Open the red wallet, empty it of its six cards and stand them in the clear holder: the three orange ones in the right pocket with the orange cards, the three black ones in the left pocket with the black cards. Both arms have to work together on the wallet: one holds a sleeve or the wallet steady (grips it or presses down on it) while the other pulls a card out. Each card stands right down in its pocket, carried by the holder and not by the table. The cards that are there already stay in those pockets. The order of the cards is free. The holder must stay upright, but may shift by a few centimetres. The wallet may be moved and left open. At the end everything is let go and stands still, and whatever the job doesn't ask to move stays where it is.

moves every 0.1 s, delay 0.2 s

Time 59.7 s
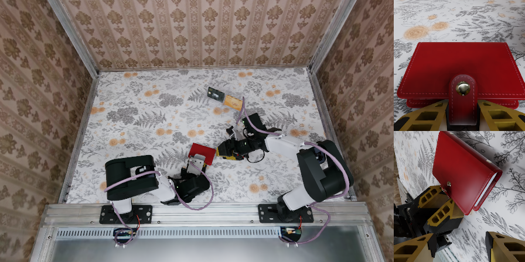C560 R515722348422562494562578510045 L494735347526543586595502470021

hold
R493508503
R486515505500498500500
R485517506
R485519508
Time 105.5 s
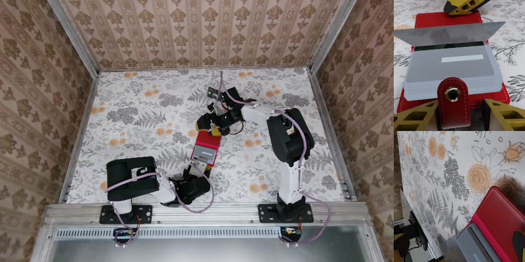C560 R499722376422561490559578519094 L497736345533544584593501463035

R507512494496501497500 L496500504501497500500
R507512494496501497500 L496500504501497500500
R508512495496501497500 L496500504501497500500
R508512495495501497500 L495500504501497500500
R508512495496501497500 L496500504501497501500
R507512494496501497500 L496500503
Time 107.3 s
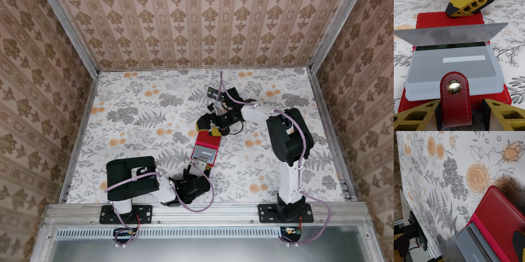C560 R499723376422562489559578518094 L497736345532544584593501464035

R508512495496501497500 L493500501502489502500
R507512494496501497500 L492501501502491502464
R507512494495501497500 L492503499502494503464
R507512495496501497500 L492504498502497504480
R508512495496501497500 L493503499502497504480
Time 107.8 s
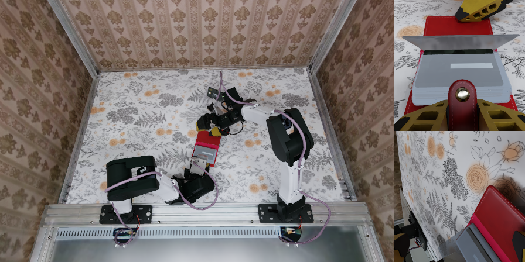C560 R499723376422562489559578518094 L497735347525544586596498473021

R507512495495501497500 L494503499502498504480
R507512495495501497500 L494503499502498504490
R507512494495501497500 L494503499502498504490
R507512494496501497500 L494503499502498504490
R507511495496501497500 L494503499502498504490
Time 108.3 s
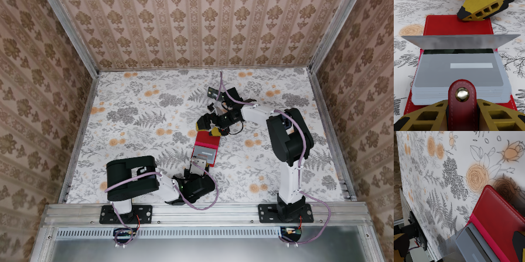C560 R499723376422562489559578518094 L497735346524544587596498474021

R508511495496501497500 L494503499502498504490
R508511495496501497500 L494503499502498504490
R508511495496501497500 L494503499502499504490
R507512494496501497500 L495503499502499504490
R507512494496501497500 L495503499502499504490
R507511494496501497500 L495503499502499504490
R507511494496501497500 L495503499502499504490
R507511494496501497500 L495503499502499504490
R507511494496501497500 L495503499502499503490
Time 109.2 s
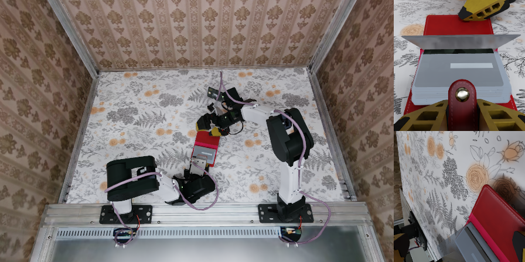C560 R499723376422562489559578518094 L496735346524543587597499474021

R507511494496501497500 L496504500501499503490
R507511494496501497500 L497504500
R506509496496501498500 L497504500
R505507497497501498500 L497504500
R503505498 L497504500
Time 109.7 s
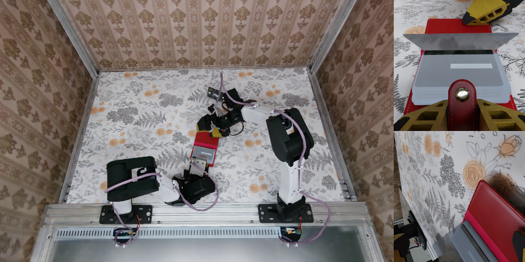C560 R499724376422562489560578517094 L496734346523542588597500475021

R502503497 L497504500
R502503498 L498504500
R502503498 L498504500
R502503498 L498504500
R502503498 L498504500
R502503498 L498504500
R502502498 L498504500
R501502498 L498503500
L498503500
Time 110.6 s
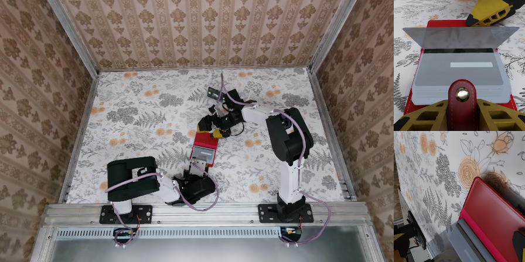C560 R500725375423562488561578515094 L496735346522542588597501475021

L498503500
L498503500
L498503500
L498503500
L498503500
L498503500
L498503500
R508496493500500500493 L499503500
R517493487500501500493 L499503500
R523487482501501500489 L499503499
R526477482503501501493 L499503499
R523474475505500502487 L499503499
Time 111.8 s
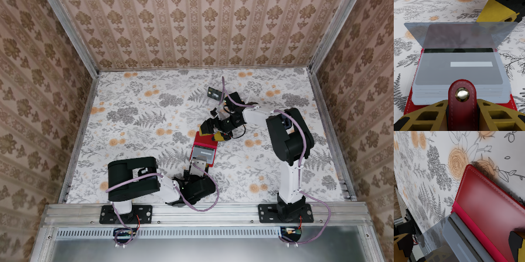C560 R503728372424563486562577512085 L496735346522542588597501476021

R521474470507499503490 L499503499
R516476470507498503495 L499503499
R504480473507498503500 L499503499
R494483475506499503500 L499503499
R488486474506499503500 L499503499
